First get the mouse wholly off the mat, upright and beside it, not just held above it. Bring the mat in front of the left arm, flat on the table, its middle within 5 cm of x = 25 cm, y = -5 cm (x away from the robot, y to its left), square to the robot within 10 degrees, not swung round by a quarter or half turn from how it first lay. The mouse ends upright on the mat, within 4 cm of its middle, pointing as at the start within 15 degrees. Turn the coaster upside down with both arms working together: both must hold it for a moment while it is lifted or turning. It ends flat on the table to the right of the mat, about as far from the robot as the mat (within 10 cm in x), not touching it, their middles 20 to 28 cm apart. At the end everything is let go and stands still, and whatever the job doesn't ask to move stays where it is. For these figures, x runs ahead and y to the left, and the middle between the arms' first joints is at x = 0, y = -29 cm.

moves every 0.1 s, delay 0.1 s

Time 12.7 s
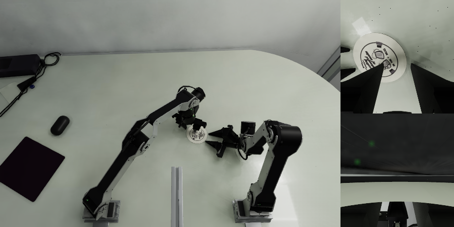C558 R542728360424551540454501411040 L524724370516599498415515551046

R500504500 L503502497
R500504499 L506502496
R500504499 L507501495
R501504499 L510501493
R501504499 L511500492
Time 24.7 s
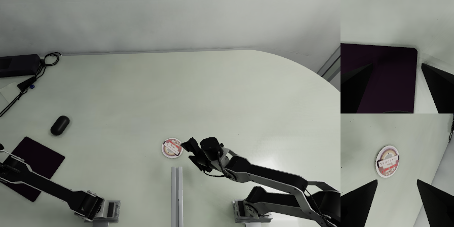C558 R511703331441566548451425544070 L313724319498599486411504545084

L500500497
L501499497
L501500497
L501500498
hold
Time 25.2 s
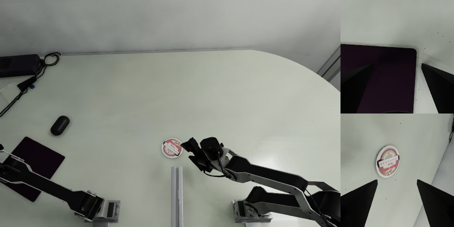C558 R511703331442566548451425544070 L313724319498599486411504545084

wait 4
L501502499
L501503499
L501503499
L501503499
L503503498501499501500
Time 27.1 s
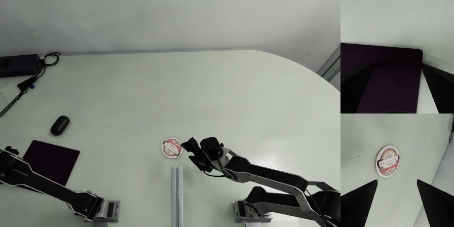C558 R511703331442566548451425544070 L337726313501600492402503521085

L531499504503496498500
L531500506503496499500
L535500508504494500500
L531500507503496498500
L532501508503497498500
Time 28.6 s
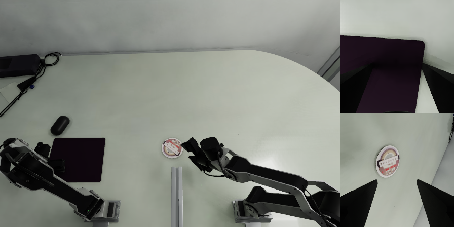C558 R511703331442566548451425544070 L372726321501600503400501501085

L518500505501500497500
L516501505
L514501505
L513502505
L513502505
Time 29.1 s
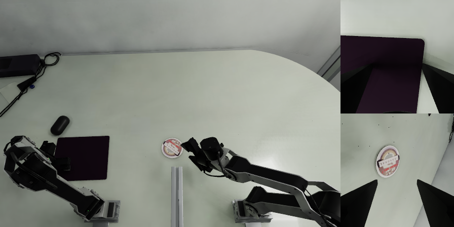C558 R511703331442566548451425544070 L377725323502600503400502500085

L511502504
L509502503
L507501502
L506501502
L505501502
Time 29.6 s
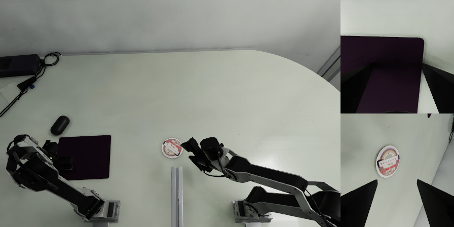C558 R511703331442566548451425544070 L379725323502600503400502501085

L500500500500500500500
L500500500
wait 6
L502500505
L504500511
L508500521501501499500
L511500530
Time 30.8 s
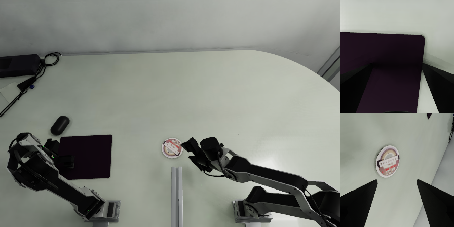C558 R511703331442566548451425544070 L380725327503600504400503499085

L515500534501506499500
L518500535500509499500
L520500534500510499500
L522501533500511500500
L525500530500511500500
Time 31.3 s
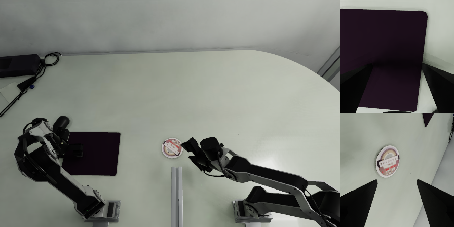C558 R511703331442566548451425544070 L388725340504600504400504507085

L528500528501511500500
L532500522501509500500
L534500517501507500500
L535500508501504500500
L537500501
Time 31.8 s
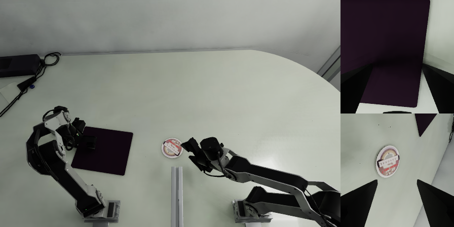C558 R511703331442566548451425544070 L403725349505600503402504518085

L537500492500499500500
L536499486500496499500
L533499481500495499500
L530500478500493499500
L523500481500494500500
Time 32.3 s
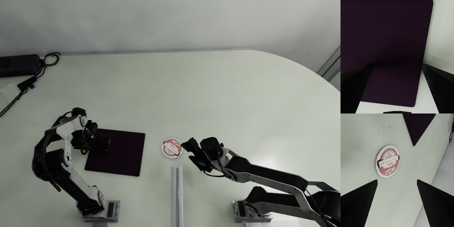C558 R511703331442566548451425544070 L417725344504600505400504507085

L517500484500497500500
L508490491
L501480496
L498483502
L496489507504499501500
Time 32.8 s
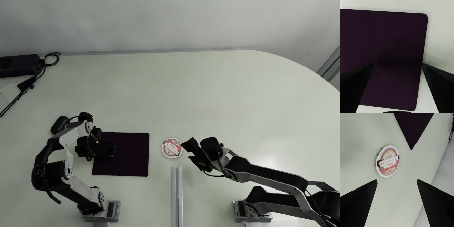C558 R511703331442566548451425544070 L422722338505600501400505505085

L497495506
L498496504
L498497504
L497497504
L498498503
L499498502
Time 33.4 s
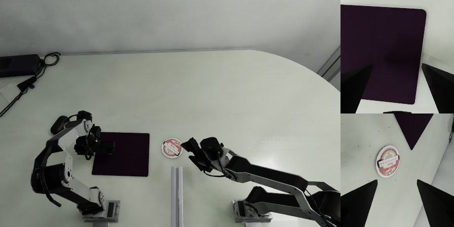C558 R511703331442566548451425544070 L422721339505600503400505505085

L499499502
hold
hold
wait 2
L492498505501502500500
L485496510502503500500
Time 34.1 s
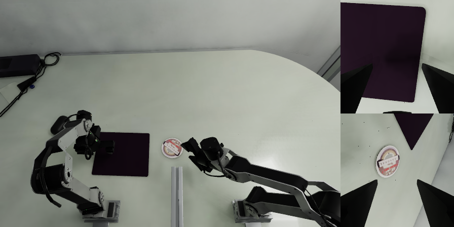C558 R511703331442566548451425544070 L421720340505600505400504507085

L468492521503505500500
L456489527504508501500
L446488534506507501500
L443488535506507500500
L441491535505507500500
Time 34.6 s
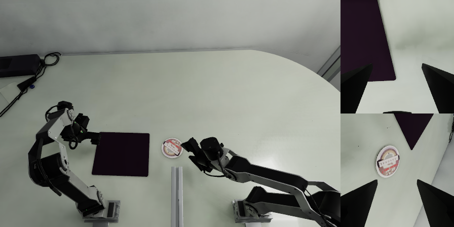C558 R511703331442566548451425544070 L402713354504599514403500525085

L441494535505506500500
L441500536504505500500
L440504536503505500500
L443507534503506500500
L446509533503505499500
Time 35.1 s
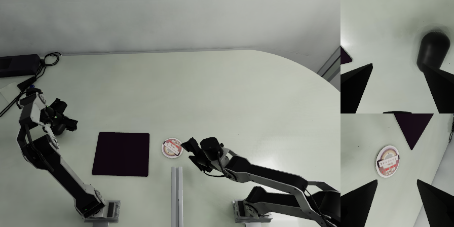C558 R511703331442566548451425544070 L375709372503597522408494538085

L459509524501503499500
L470510516500502499500
L486508507
L496507503
L501504500
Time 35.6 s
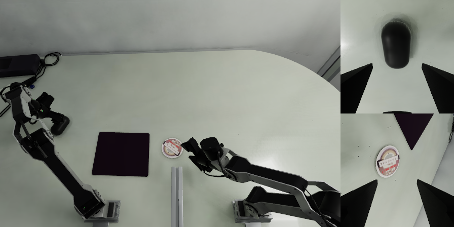C558 R511703331442566548451425544070 L362711379504597524409494541085

L502502500
L502501500
L502501500
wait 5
L500507500
L500515500
L500525500
L501533499
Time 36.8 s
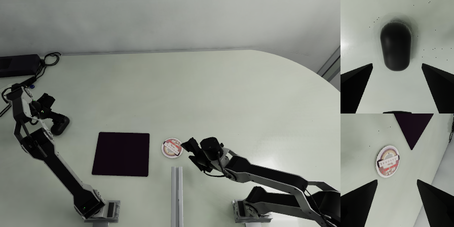C558 R511703331442566548451425544070 L362715379505597524409494542085

L502527498499500499460
L502518498499500499460
L500508499500500500473
L499503500501500500487
L499502501501500501487
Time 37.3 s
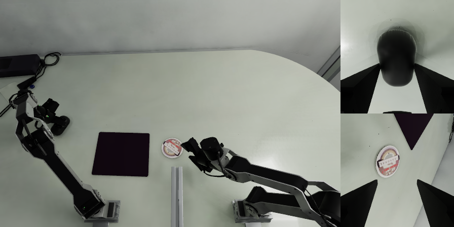C558 R511703331442566548451425544070 L363722379506597523409495542058

L500503501500500501487
L500503500
L499502500
L499502500
L499502500
L503495499
L506488497
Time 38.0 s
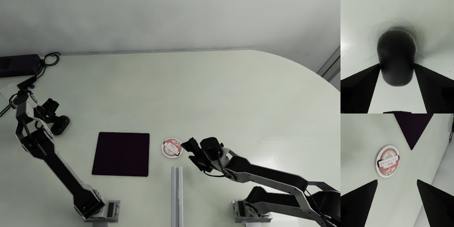C558 R511703331442566548451425544070 L363722379505597524409495542058

L523483489
L538479483
L554479477
L562481476502501502490
L567484473
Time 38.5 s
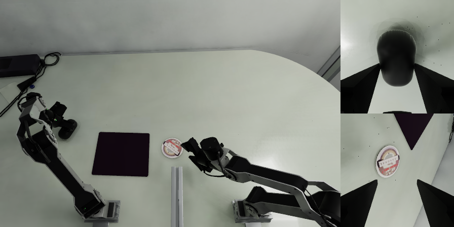C558 R511703331442566548451425544070 L381720370507597522408497539058

L568486472502503501490
L568486473502503501490
L567487473502503502490
L568488474502504502490
L568488473503504502490
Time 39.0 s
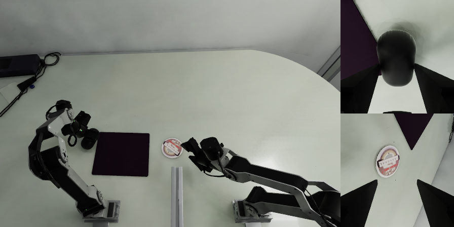C558 R511703331442566548451425544070 L412718356507597521408498538058

L569489473503505502490
L569490473503505501490
L560497478503506501490
L551503482503507501490
L532510489502505501490
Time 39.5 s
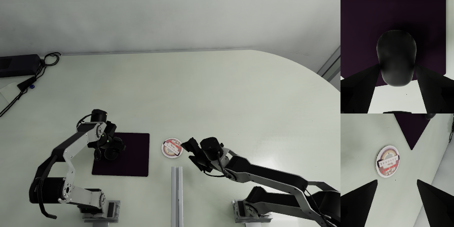C558 R511703331442566548451425544070 L439718344506597523408497538058

L518514494501505500490
L506511498
L502506498
L501504498499500501528
L501504498499500501528
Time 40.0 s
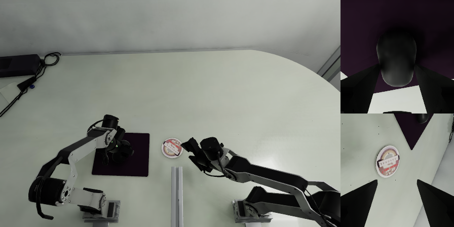C558 R511703331442566548451425544070 L444722344507597525409496541065

L500502497499500501520
hold
hold
hold
hold
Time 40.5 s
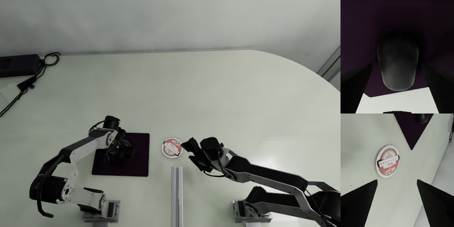C558 R511703331442566548451425544070 L444723343506597524409495541085

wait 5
L500492500
L500483500
L499464500
L498449500
L496441499503500499500
L494439498504500499500
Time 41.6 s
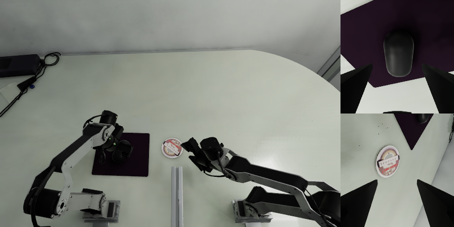C558 R511703331442566548451425544070 L443707340506598521409496542085

L495453498504500499500
L496466500503500499500
L497483499
L498494500
hold
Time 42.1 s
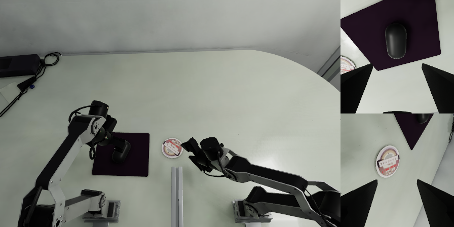C558 R511703331442566548451425544070 L441693339505597524409495542085

hold
hold
hold
hold
hold
hold
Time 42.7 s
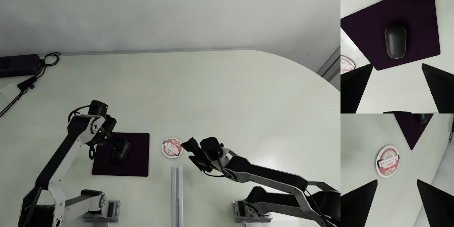C558 R511703331442566548451425544070 L441693339506597524409495542085

hold
hold
hold
hold
hold
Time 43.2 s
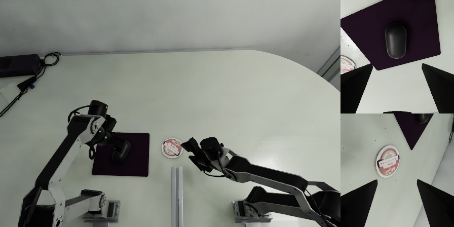C558 R511703331442566548451425544070 L441693339506597523409495542085

hold
hold
hold
hold
hold
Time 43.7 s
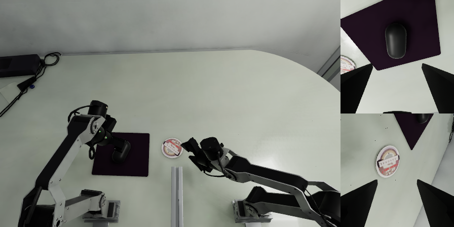C558 R511703331442566548451425544070 L441693339506597523409495542085

done
